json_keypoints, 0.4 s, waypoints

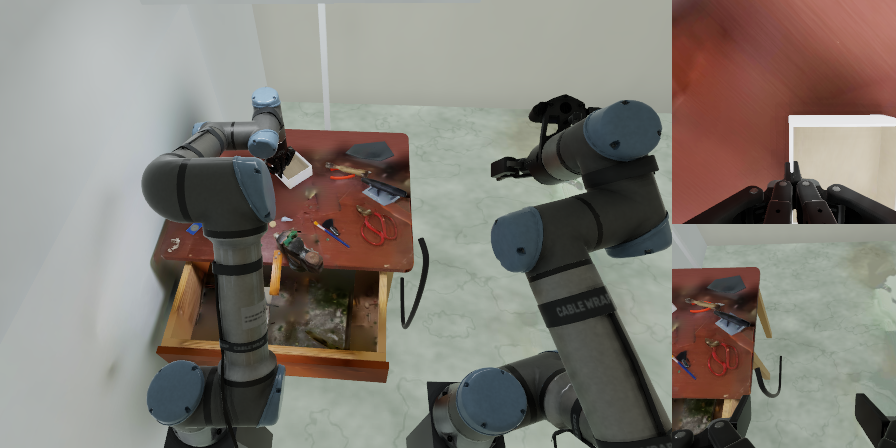R 374 -368 439, 50 0 -87, -2 -100 -2, 88. L 725 201 35, 0 0 -100, 66 -75 0, 3. Camera -171 -31 1068, 56 3 -83, 3 -100 -2
{"right": {"points": [314.3, -368.5, 542.8, 375.5, -314.3, 439.7, 372.8, -421.8, 437.8]}, "left": {"points": [725.4, 201.0, 155.5, 732.8, 192.5, 35.5, 717.8, 209.4, 35.5]}}

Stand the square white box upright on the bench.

{"left": {"points": [710.0, 200.4, 197.8, 716.5, 192.9, 77.8, 703.3, 207.9, 77.8]}}
